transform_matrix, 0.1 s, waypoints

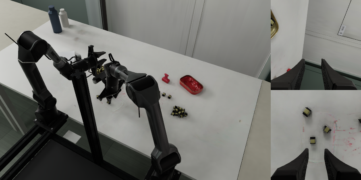R 224 95 49, 5 13 -99, 97 -24 2, 32. L 362 230 166, 97 -18 -17, 20 17 96, 33. Camera -400 -388 925, 60 33 -72, 49 -87 0
right matrix: 0.237 0.970 0.049 0.224 0.961 -0.242 0.134 0.095 0.142 0.016 -0.990 0.049; gripper: 0.032
left matrix: 0.145 0.200 0.969 0.362 0.969 0.169 -0.180 0.230 -0.200 0.965 -0.169 0.166; gripper: 0.033

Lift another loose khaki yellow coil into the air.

right matrix: 0.230 0.972 0.054 0.222 0.962 -0.235 0.138 0.096 0.147 0.021 -0.989 0.050; gripper: 0.033
left matrix: 0.147 0.195 0.970 0.362 0.968 0.172 -0.182 0.229 -0.202 0.966 -0.163 0.167; gripper: 0.034
